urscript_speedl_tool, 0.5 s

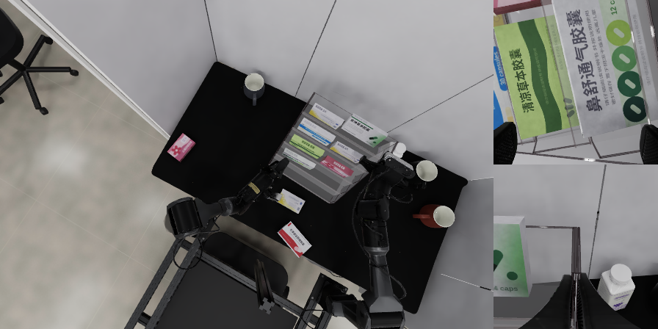R 428 751 159, 50 42 76, 84 0 -55, 2. L 123 916 166, 71 10 69, -22 97 8, 82. Camera 1065, 0 98 17, 100 0 0

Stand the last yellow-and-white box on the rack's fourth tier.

speedl(in_tool([0.000, 0.000, 0.000, 0.00, 0.00, 0.00]), a=5) # right
rq_move(255) # right
speedl(in_tool([0.000, 0.000, 0.000, 0.00, 0.00, 0.00]), a=5) # left
rq_move(46) # left
